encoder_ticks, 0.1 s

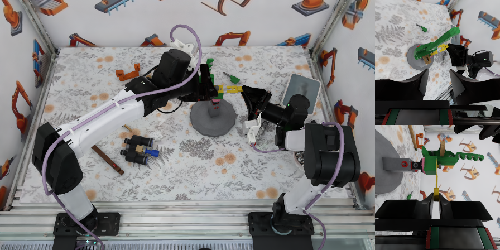R joints -4 96 31 65 -64 -89, 394 -199 181, 50 86 -2, 1 1 100, 14. L joints -45 98 89 -22 0 -35, 341 -66 251, 59 -62 -52, -35 -78 52, 59. Camera -177 -3 948, 50 -1 -87, 0 -100 1
2006,3138,2397,2782,1317,1030,14,1534,3165,3060,1794,2049,1655,59

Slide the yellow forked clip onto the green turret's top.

2020,3133,2418,2727,1320,1003,0,1534,3165,3060,1794,2049,1655,60
